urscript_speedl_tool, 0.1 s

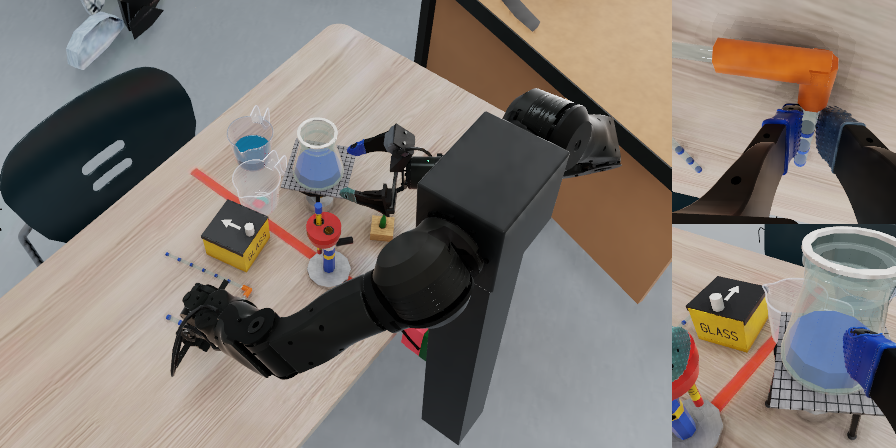R 32 1023 806, -97 21 15, 15 -2 99, 89. L -236 1187 575, -26 93 27, -45 13 -88, 10. Camera 1206, 1 83 56, 100 -1 0

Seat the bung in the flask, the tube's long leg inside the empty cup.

speedl(in_tool([-0.030, -0.115, -0.017, 0.46, -0.12, -0.16]), a=5) # right
rq_move(6) # right
speedl(in_tool([-0.016, 0.035, -0.058, 0.15, 0.44, -0.06]), a=5) # left
rq_move(255) # left
